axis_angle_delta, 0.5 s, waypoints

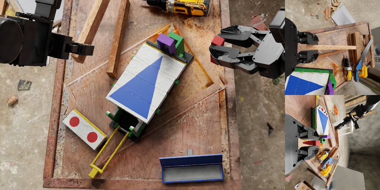R 469 -218 163, 70 57 -42, 63 -77 0, 22. L 614 110 115, 33 -26 -91, -60 -80 2, 21. Camera 141 -52 849, 36 5 -93, -29 -94 -17

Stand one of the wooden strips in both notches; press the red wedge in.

right position: 0.0 0.0 0.0; rotation: -0.13 0.92 -0.36 0.1; gripper: 0.6
left position: -2.9 2.9 2.5; rotation: 0.01 -0.02 -1.00 33.7; gripper: 0.5
